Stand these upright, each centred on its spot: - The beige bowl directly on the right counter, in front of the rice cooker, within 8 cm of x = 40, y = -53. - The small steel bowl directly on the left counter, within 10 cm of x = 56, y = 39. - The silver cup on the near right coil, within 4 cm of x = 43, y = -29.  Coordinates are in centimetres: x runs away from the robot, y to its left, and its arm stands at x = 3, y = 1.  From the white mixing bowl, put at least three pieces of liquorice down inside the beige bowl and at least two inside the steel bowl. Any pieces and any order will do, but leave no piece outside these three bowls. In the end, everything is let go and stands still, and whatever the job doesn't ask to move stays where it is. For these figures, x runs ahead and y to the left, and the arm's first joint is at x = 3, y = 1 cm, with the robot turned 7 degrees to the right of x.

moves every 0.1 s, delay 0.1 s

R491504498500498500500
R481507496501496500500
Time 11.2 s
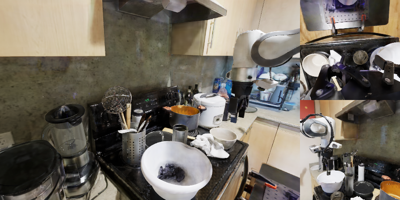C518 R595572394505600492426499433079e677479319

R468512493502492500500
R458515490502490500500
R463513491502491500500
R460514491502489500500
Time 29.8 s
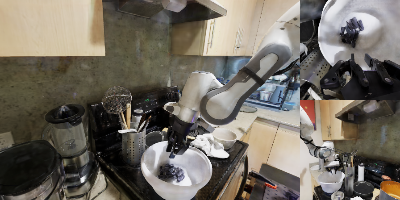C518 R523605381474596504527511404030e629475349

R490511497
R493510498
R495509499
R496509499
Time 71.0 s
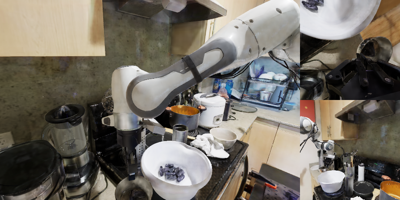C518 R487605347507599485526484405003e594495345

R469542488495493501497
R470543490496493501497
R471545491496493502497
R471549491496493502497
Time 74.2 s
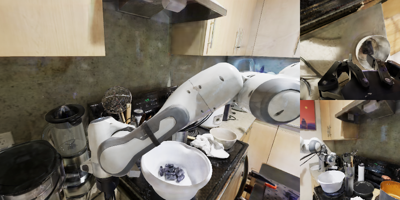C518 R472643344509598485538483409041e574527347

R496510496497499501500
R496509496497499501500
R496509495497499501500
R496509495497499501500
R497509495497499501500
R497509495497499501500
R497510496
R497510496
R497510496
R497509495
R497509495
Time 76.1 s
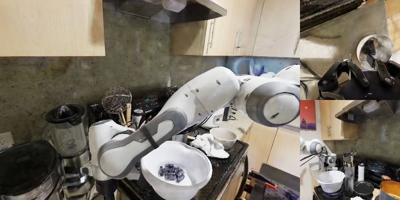C518 R471645344508598483540481410041e573529348

R499499498
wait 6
R500490500
R500479502
R505464503500503499500
R512451502500505498500
R525437500501511496500
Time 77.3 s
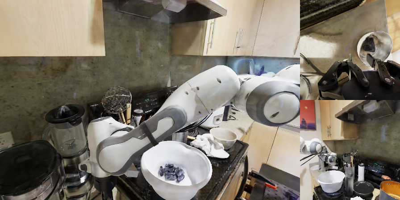C518 R468640345506598483539482410041e574526348

R536430498502517494500
R547428497503522493500
R554429498504524492500
R558435500505526492514
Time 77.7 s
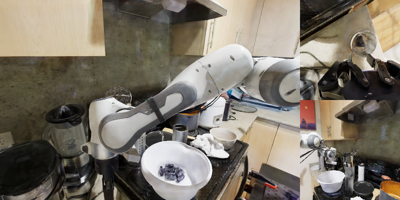C518 R474618344506598483520482404042e582511347

R559440502505527492514
R561447507504527492511
R562452511504528493500
R563461516504527493500
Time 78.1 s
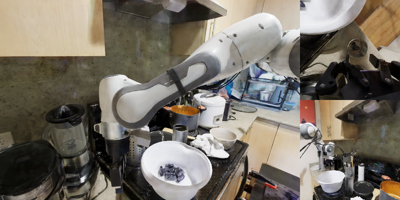C518 R484605346507599486498486401055e591498345

R563469519504526493500
R553479515503520494500
R553486516503520495500
R555491518503521495500
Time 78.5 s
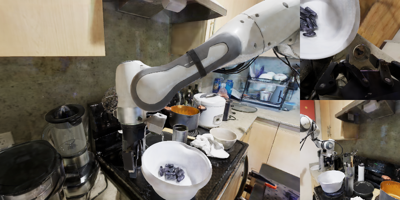C518 R497597352510599487475489404055e602488345

R548494516503518496500
R549496519503519496500
R550498521504521496500
R544499519504518497500
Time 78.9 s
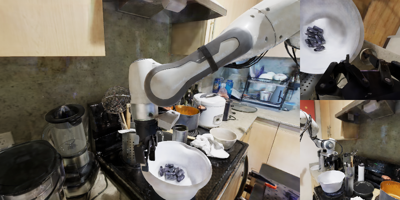C518 R506597357511598486460492409055e607484346

R545500522504518497500
R547501526505519497500
R544501526505518497500
R545503531505518497500
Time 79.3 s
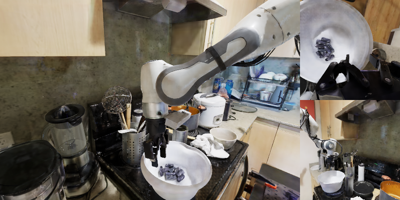C518 R515598364512598487445495417055e613481347

R544505533505518497500
R544506534505517497500
R543511534505516497500
R541513532504515497500
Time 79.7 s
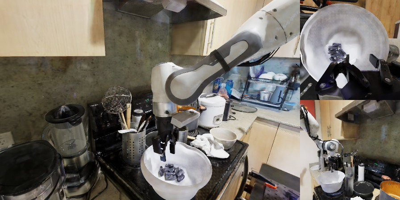C518 R525602375513598487431500427055e617480349

R537513526504513498500
R532514521503510498500
R528513515503507498500
R525512511503506499500
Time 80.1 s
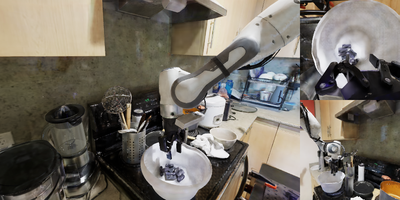C518 R531606381513598487426501433055e618479350

R522510509503505499500
R518507506503504499500
R516506504502503499500
R514506503502503499500
